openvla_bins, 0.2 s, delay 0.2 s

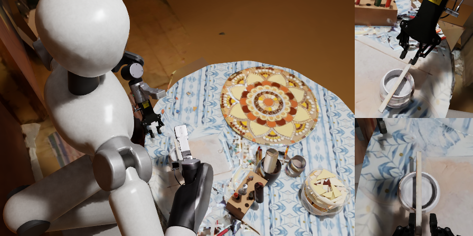R 18 165 1207, -11 -3 99, 98 -17 10, 21. L -87 58 1260, 34 92 22, -76 40 -51, 27. Camera 1208, 0 -53 -85

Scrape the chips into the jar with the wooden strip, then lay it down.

127 131 129 128 129 129 76 128 128 127 128 128 128 97
